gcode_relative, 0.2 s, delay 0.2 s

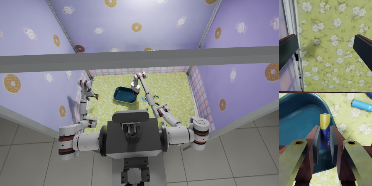R 515 -18 96, 8 5 -100, -67 -74 -9, 13. L 477 399 108, 2 -2 -100, -1 -100 2, 78. Camera -162 -27 1298, 50 -3 -87, -7 -100 -1

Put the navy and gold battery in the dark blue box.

T1 G91 G1 X-2.2 Y10.3 Z-32.9 A-0.2 B0.5 C-0.1 S6.3
